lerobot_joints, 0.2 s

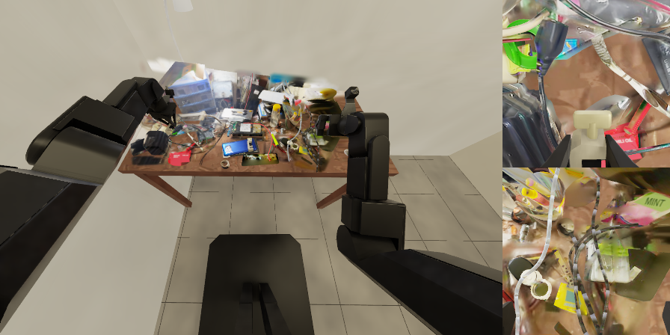R joints -17 10 -4 -103 -11 2 75, 612 -270 188, 71 0 -70, 0 -100 0, 99. L joints 58 -28 -37 34 44 -13 -81, 705 382 113, 5 0 -100, -15 -99 0, 22. Torso joints 53. Base. Camera 216 27 563, 50 0 -87, 0 -100 0
{"right_j1.pos": -17.2, "right_j2.pos": 9.9, "right_j3.pos": -4.3, "right_j4.pos": -103.0, "right_j5.pos": -10.8, "right_j6.pos": 2.0, "right_j7.pos": 75.3, "right_grip.pos": 99, "left_j1.pos": 57.6, "left_j2.pos": -27.7, "left_j3.pos": -36.9, "left_j4.pos": 34.2, "left_j5.pos": 43.7, "left_j6.pos": -13.3, "left_j7.pos": -81.4, "left_grip.pos": 22, "t1.pos": 53.0, "forward.pos": 0.0, "left.pos": 0.0, "turn_left.pos": 0.0}

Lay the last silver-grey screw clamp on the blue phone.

{"right_j1.pos": -17.2, "right_j2.pos": 9.9, "right_j3.pos": -4.3, "right_j4.pos": -103.0, "right_j5.pos": -10.8, "right_j6.pos": 2.0, "right_j7.pos": 75.3, "right_grip.pos": 99, "left_j1.pos": 57.5, "left_j2.pos": -27.7, "left_j3.pos": -36.8, "left_j4.pos": 34.4, "left_j5.pos": 43.7, "left_j6.pos": -13.3, "left_j7.pos": -81.4, "left_grip.pos": 0, "t1.pos": 53.0, "forward.pos": 0.0, "left.pos": 0.0, "turn_left.pos": 0.0}
